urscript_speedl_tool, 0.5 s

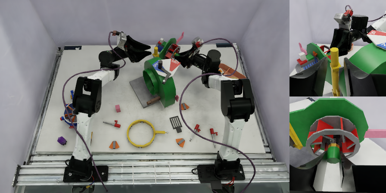R 156 801 715, -78 -1 62, 62 2 78, 22. L -2 707 672, 94 -33 10, 11 1 -99, 31. Camera 971, -2 86 51, 100 2 0

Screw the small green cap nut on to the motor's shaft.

speedl(in_tool([-0.001, -0.003, 0.010, 0.00, 0.00, 0.00]), a=5) # right
rq_move(255) # right
speedl(in_tool([0.000, 0.000, 0.000, 0.00, 0.00, 0.00]), a=5) # left
rq_move(157) # left
